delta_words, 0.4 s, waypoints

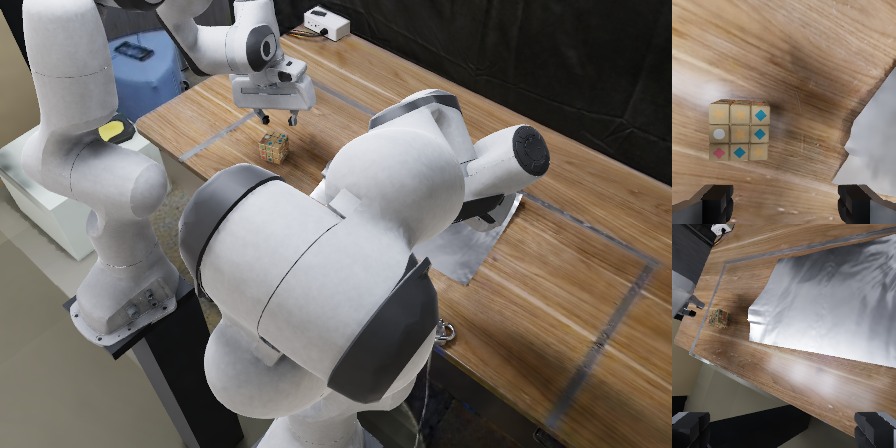R 158 747 695, -34 82 47, 80 51 -32, 78. L -139 899 1086, 14 97 -21, 93 -21 -31, 59. Camera 1035, 0 76 65, 100 0 0

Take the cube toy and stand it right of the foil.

R right 1 away 1 tipaway 0 L left 22 down 27 away 18 tipaway 11 cw 3 tipleft 8 open 19
